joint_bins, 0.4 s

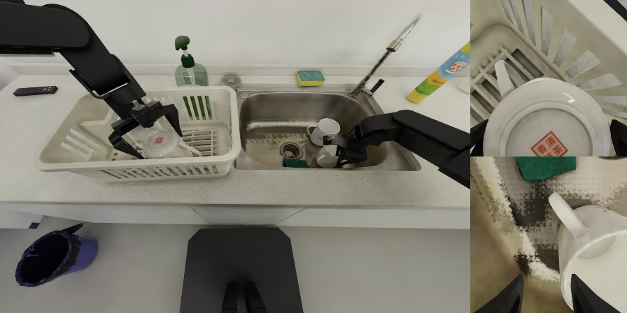R joints -40 54 57 -71 -41 58 60, 502 -391 -101, -3 1 -100, 96 -28 -3, 39. L joints 102 -48 -116 101 27 -71 8, 435 203 107, -33 -35 -88, -72 69 0, 100. Torso joints 78. Base. Camera 220 24 413, 51 -1 -86, -2 -100 0

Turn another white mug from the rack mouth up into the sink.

128 146 115 105 114 138 99 103 127 128 128 128 128 130 125 150 128 128 128 128
